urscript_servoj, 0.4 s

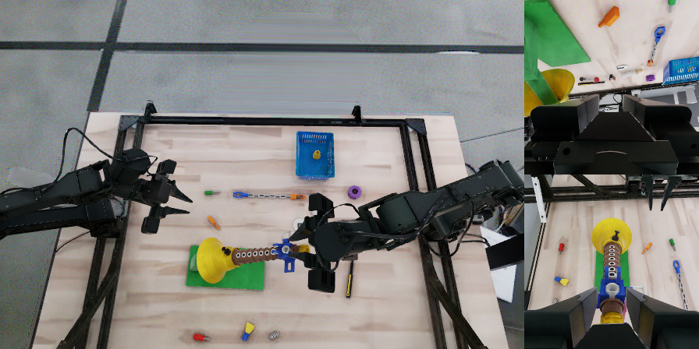R joints 21 93 90 -47 16 -162, -111 -37 275, 2 69 -72, 100 -4 -1, 30. L joints 24 34 21 -26 24 25, 25 224 143, -9 -82 -57, 98 -17 9, 25. Camera -296 25 1045, 42 0 -91, 1 -100 0
servoj([0.3729, 1.6237, 1.5734, -0.8138, 0.2710, -2.8316]) # right
rq_move(159) # right
servoj([0.4125, 0.5901, 0.3652, -0.4602, 0.4147, 0.4372]) # left
rq_move(173) # left

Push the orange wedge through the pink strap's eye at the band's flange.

rq_move(156) # right
servoj([0.4267, 0.8772, 0.4731, -0.4978, 0.4374, 0.6670]) # left
rq_move(191) # left
